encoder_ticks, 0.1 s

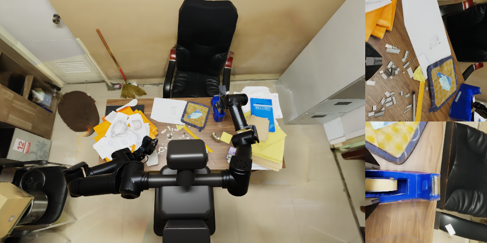R joints -45 -23 27 -61 -45 77 -12, 561 -279 109, 30 4 -95, 12 -99 -1, 40. L joints 21 77 -37 -131 49 5 21, 285 194 142, 64 -45 -62, -58 -82 0, 0. Camera -36 10 1388, 35 0 -94, -2 -100 0
1541,1789,2352,1358,1531,2925,1917,40,2290,2929,1623,558,2607,2110,2282,0

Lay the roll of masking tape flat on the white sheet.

1539,1787,2363,1369,1531,2913,1921,40,2290,2929,1623,558,2607,2110,2282,0
